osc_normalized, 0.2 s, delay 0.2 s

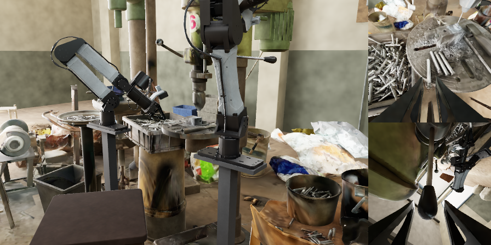R 196 -128 634, 15 97 -20, -75 -2 -66, 58. L 216 193 202, 66 -35 -66, -48 -88 -1, 26. Camera -733 -772 486, 73 64 -22, 66 -75 0

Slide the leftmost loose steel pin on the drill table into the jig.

[0.000, 0.000, 0.000, 0.000, 0.000, 0.000, -0.20, 0.002, 0.003, 0.002, 0.001, 0.003, -0.006, 0.45]
